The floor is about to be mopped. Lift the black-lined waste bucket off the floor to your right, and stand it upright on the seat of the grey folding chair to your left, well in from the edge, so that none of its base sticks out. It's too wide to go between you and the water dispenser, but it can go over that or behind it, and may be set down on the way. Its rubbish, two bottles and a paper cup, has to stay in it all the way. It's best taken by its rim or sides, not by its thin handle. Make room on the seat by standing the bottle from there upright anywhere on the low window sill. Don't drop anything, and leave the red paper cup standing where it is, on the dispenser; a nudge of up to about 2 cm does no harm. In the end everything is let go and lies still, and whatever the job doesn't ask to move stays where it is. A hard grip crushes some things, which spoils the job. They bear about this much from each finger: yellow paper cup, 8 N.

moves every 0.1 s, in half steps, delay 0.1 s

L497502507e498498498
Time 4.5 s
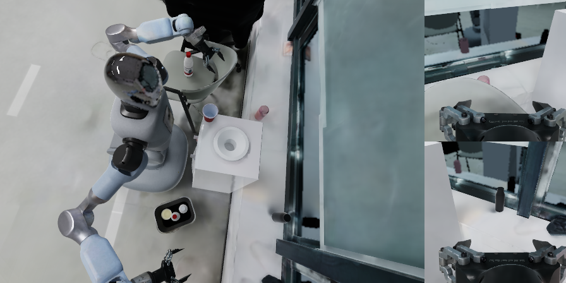C572 R499773202579556527534498406104e381758244 L537773453571556457448500415104e396747469

L489512526494500499500e491490494
L472526560487498498500e479480487
L452542592486494499500e470470481
L426552617486490499500e463460476
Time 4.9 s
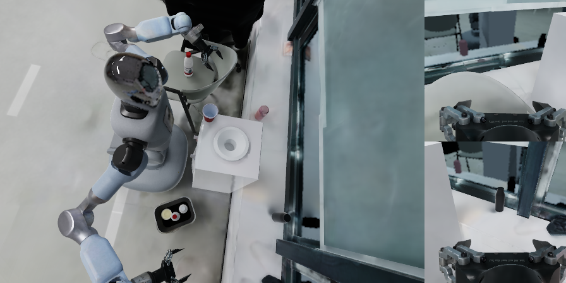C572 R499773202579556527534498406104e381758244 L531777465573549452448495415104e392743466

L398560634488488500500e461454475
L370566644494488501500e462448472
L345566642500488500500e464446472
L327562631507486503500e466444470
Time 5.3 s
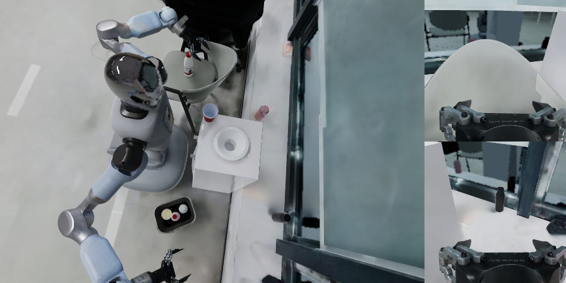C572 R499773202579556527534498406104e381758244 L504788490577546455452495412104e385734461

L323554611511486506500e470446471
L337540587512490508500e477454476
L367528563510494508500e487466484
L415514538507496507500e492478491
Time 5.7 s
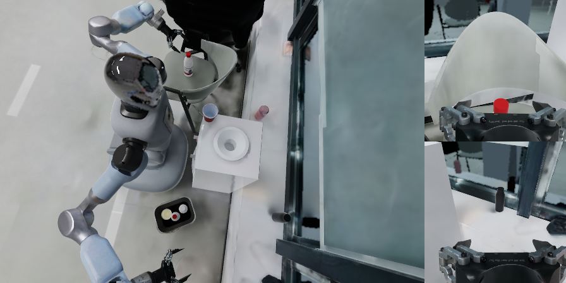C572 R499773202579556527534498406104e381758244 L476795505577552463456500410104e381726457

L464506517e497490494
L491502504
hold
hold
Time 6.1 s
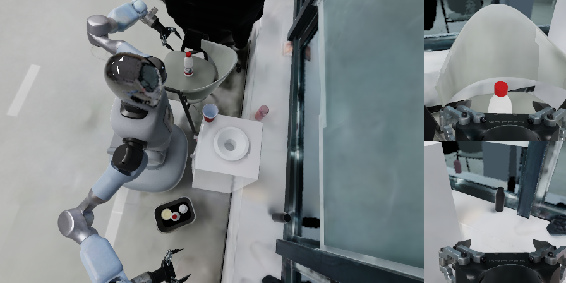C572 R499773202579556527534498406104e381758244 L473795507576553464457500410104e381726457

hold
L509524496498498502500e503508504
L540576485499498508500e511524516
L575628466501500514500e523544528
L596648446504504513500e531552535
L589630441506504511500e530548529
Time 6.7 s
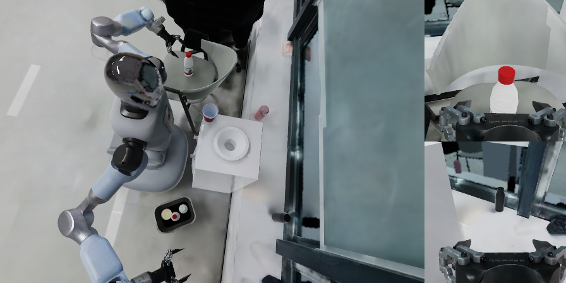C572 R499773202579556527534498406104e381758244 L484817503572562468459499409104e383730460

L560584450503504508500e522532520
L530532472e510514508
L509508492
L504500499
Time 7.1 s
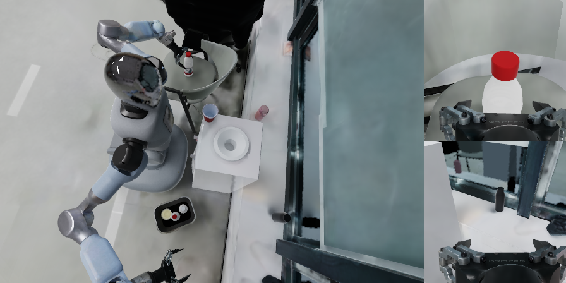C572 R499773202579556527534498406104e381758244 L491828497569565467458499409104e387735463

L504500499
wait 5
L500500500500500500460
L500500500500500500460
L500500500500500500460
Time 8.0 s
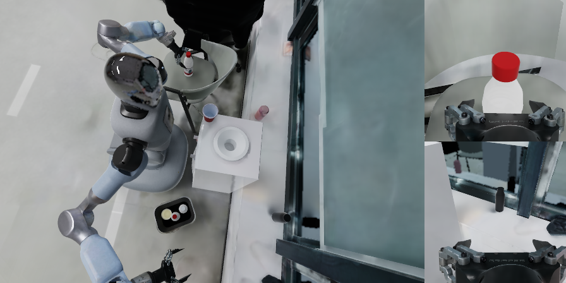C572 R499773202579556527534498406104e381758244 L491828497569564467458499409075e387735463

L500500500500500500460
L500500500500500500460
L500500498500500500460
L500500498500500500460
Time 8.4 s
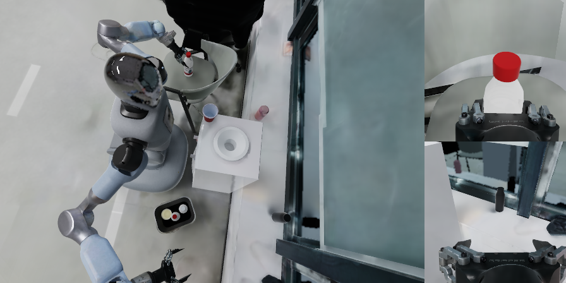C572 R499773202579556527534498406104e381758244 L492828497569564467458500409059e387735463

L500500498500500500460
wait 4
L500482498
L500464498
L501432494502504500490
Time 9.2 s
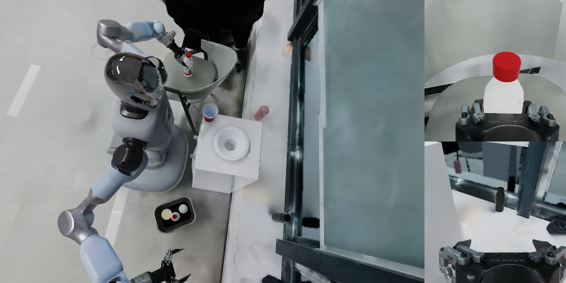C572 R499773202579556527534498406104e381758244 L491824496568565467457499410059e385732462

L502414487502506500490
L503398473502510498490
L503390463502514498490
L509388452502518498490
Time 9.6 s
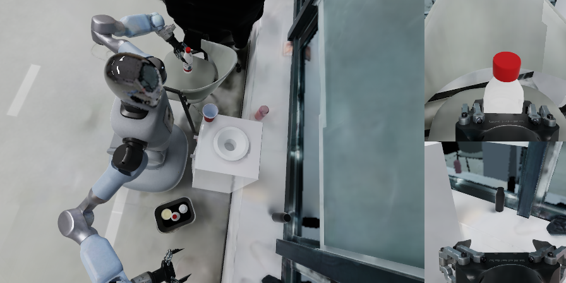C572 R499773202579556527534498406104e381758244 L491807491566565463452499412059e383724460

L517392446502518498490
L524396441502518498490
L529400438501520496490
L535402435501520494490e500490498
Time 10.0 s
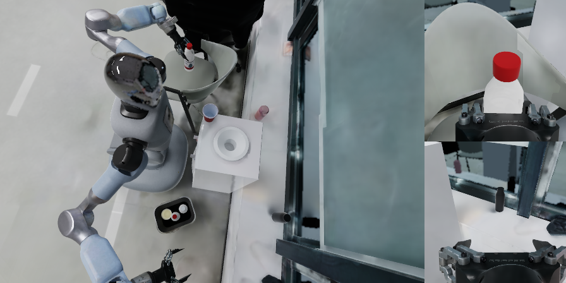C572 R499773202579556527534498406104e381758244 L495787479562564454441500419059e382716458

L539406434501520494490e503500504
L549406434501520492490
L553410433501520492490
L555414433499520492490
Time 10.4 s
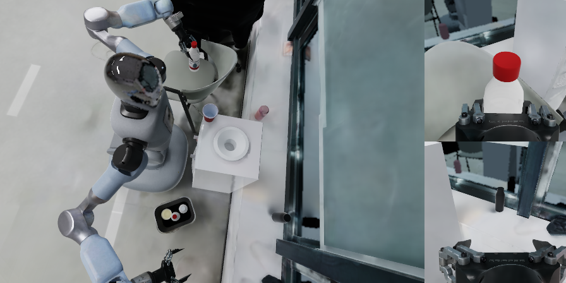C572 R499773202579556527534498406104e381758244 L503769466558562446431501428059e384715460

L555414433499520492490e529510537
L559416434499520492490e539516546
L565414433498520488490
L565418435496520489490
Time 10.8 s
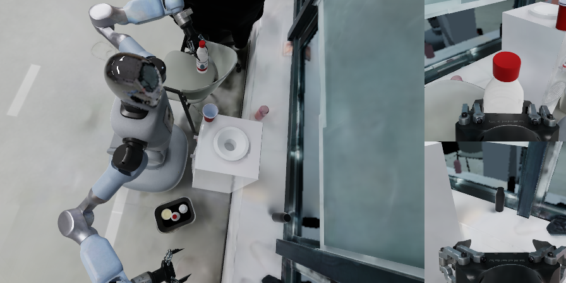C572 R499773202579556527534498406104e381758244 L515754453553558438422503437059e391715468

L568420437496518491490
L570422440496518491490
L571420444496516489490e584524562
L574422446494516489490e592528560
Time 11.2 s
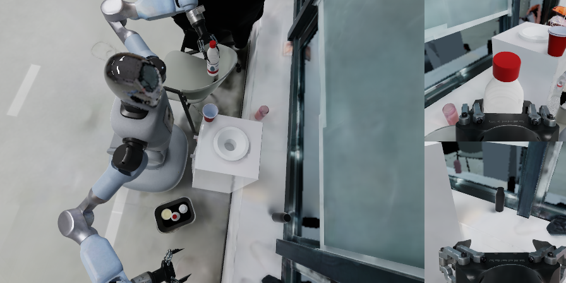C572 R499773202579556527534498406104e381758244 L530738439546553429414506449059e408717480

L577418443494516487490
L577420445492514489490
L578420447492514489490
L580422449492516489490
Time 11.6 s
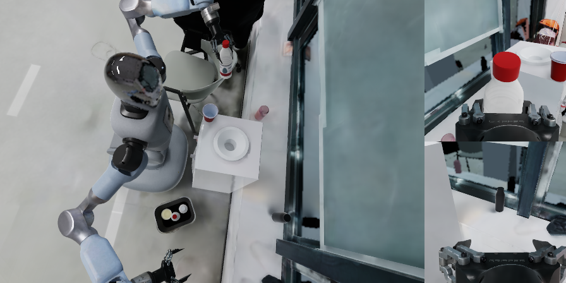C572 R499773202579556527534498406104e381758244 L543725428542547423410509456059e426720489

L580422449490516490490e633526529
L580424451490514490490e637528518
L580418449490514490490
L582420450490514490490
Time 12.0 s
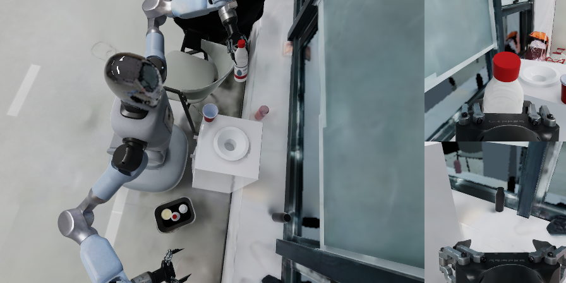C572 R499773202579556527534498406104e381758244 L559712417536541416407511466059e452723493

L584420450488514490490
L576428460488510492490
L567432465488510492490
L552442474490508492490
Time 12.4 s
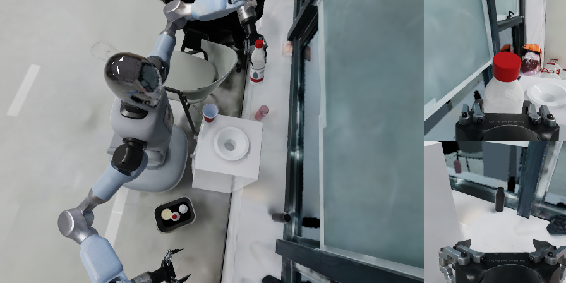C572 R499773202579556527534498406104e381758244 L574700408530534411405514474059e475723490

L545452478493506493490e552476482
L523468492495502495490e521478492
L510480500
L501488504
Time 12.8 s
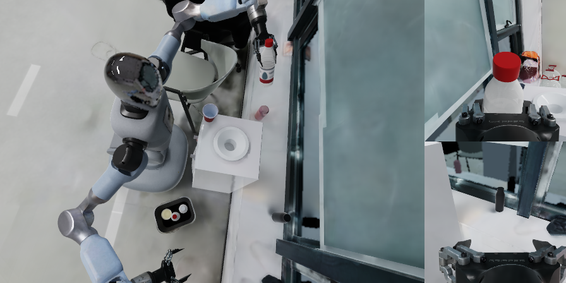C572 R499773202579556527534498406104e381758244 L579696405528531409404516476059e483721488

L501490504
L501490504
L500490502
L500492502
L500494502
L500496502
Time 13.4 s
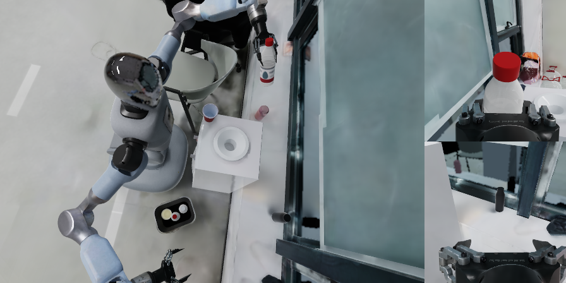C572 R499773202579556527534498406104e381758244 L580695405528530409404516475059e483721488

hold
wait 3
L509508494500500502490e508498497
L539536479497500509490e525498489
L581582455497498515490e547498479
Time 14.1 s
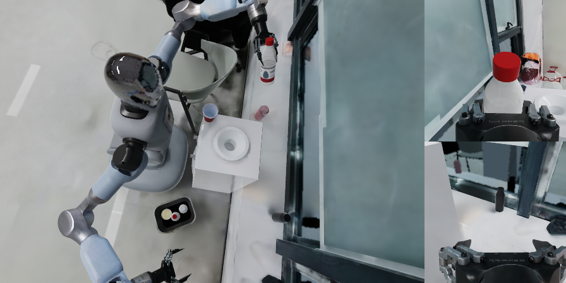C572 R499773202579556527534498406104e381758244 L582695404528529409404515475059e486721486

L614638433498496523490e567500467
L632688419501492528490e582504457
L636732410504488532490e592510445
L630772409508484533490e598518433
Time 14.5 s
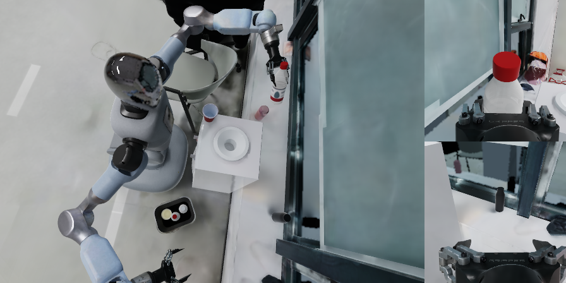C572 R499773202579556527534498406104e381758244 L608727388529532410405499469059e499722479

L572682448508490521490e559514457
L557696457511488518490e556518451
L577740453513480516490e571526432
L537710457516490519490e557524443
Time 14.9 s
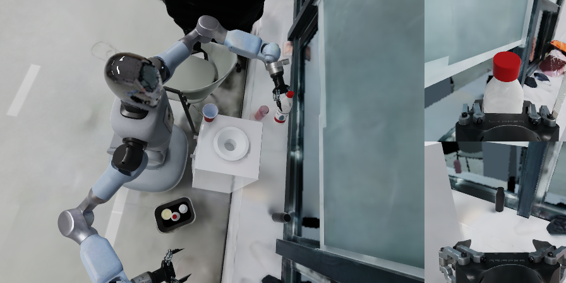C572 R499773202579556527534498406104e381758244 L625775375534543416410488458059e514726467

L522708474519490517490e548528442
L549714489523480506490e556532427
L521772480532482508490e561544410
L505736495531486504490e548544418
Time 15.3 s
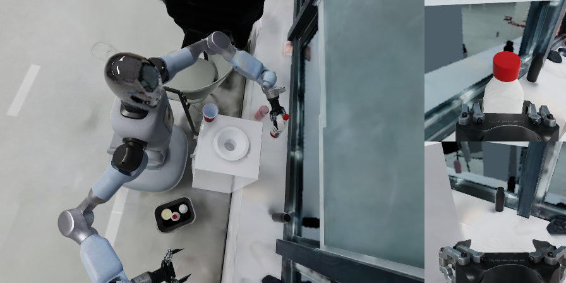C572 R499773202579556527534498406104e381758244 L633813371540555427416491446059e524731454

L508674509526490499490e534536431
L505620507520494498490e524528445
L501574506514496499490e514518467
L499532504506498499490e506508487
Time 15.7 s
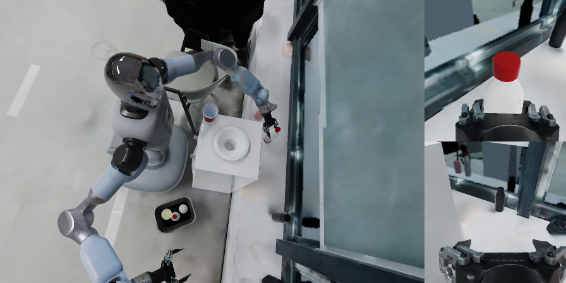C572 R499773202579556527534498406104e381758244 L634838372545564438420499441059e530737443

L498510502
L496506501
L496506499
L496506499
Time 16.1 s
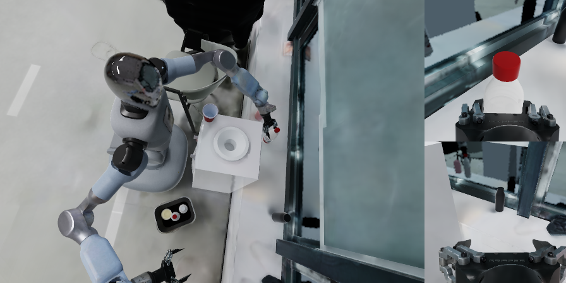C572 R499773202579556527534498406104e381758244 L634839372546564439420500440059e531737442

L496506499
L498504498
L498504498
L498504498
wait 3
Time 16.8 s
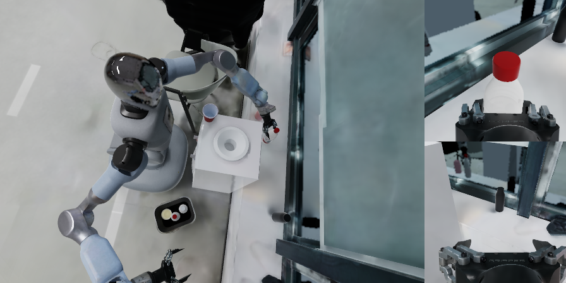C572 R499773202579556527534498406104e381758244 L634839372546564439420500440059e531738442

hold
L500504500
L500508500
L500508500
L500508500
L500508500
